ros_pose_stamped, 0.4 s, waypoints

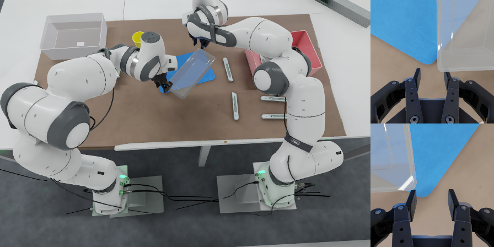R 682 -67 54, 1 1 -100, 67 74 1, 46. L 426 134 55, -3 0 -100, -66 -75 2, 45. Camera -156 20 1026, 37 0 -93, -4 -100 -2
right_pose: {position: {x: 0.6824, y: -0.0673, z: 0.0540}, orientation: {x: -0.362, y: -0.932, z: -0.008, w: 0.000}}
right_gripper: {position: 0.0455}
left_pose: {position: {x: 0.4256, y: 0.1337, z: 0.0552}, orientation: {x: 0.936, y: -0.352, z: -0.012, w: 0.005}}
left_gripper: {position: 0.0451}

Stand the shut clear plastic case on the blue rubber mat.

right_pose: {position: {x: 0.6826, y: -0.0749, z: 0.0560}, orientation: {x: -0.354, y: -0.935, z: 0.002, w: 0.001}}
right_gripper: {position: 0.0452}
left_pose: {position: {x: 0.4282, y: 0.1534, z: 0.0571}, orientation: {x: 0.934, y: -0.356, z: -0.002, w: -0.002}}
left_gripper: {position: 0.0450}
